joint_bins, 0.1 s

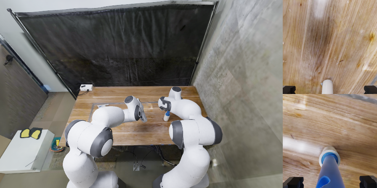R joints 8 14 -13 -125 4 138 22, 556 -296 196, 0 0 -100, 26 -96 0, 65. L joints 5 14 -35 -130 -27 157 -64, 502 -51 217, 11 -41 -90, 97 26 0, 77. Camera -52 6 1165, 64 -3 -77, -4 -100 2

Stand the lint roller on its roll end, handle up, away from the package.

128 125 128 129 127 125 129 216 128 128 128 128 128 128 128 255
